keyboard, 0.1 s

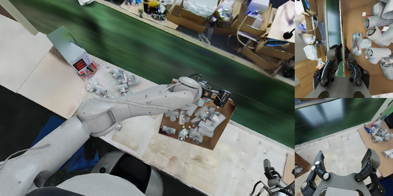R 561 710 -105, 60 59 54, 68 -1 -74, 121. L 276 686 253, 60 73 32, -31 58 -75, 6. Camera 916, 0 95 30, 100 0 0

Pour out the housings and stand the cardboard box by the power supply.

L> d12 r14 s2 i4 e1 l1 x6
